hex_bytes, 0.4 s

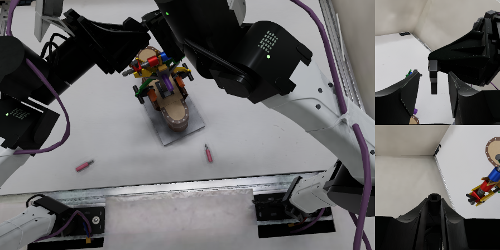R -65 409 341, -36 45 82, 41 86 -29, 18. L -98 416 322, 72 -12 68, 54 -51 -67, 44. Camera 804, -1 94 33, 100 1 0

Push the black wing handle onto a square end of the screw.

800800800800800800FFF8058048008008008007DF
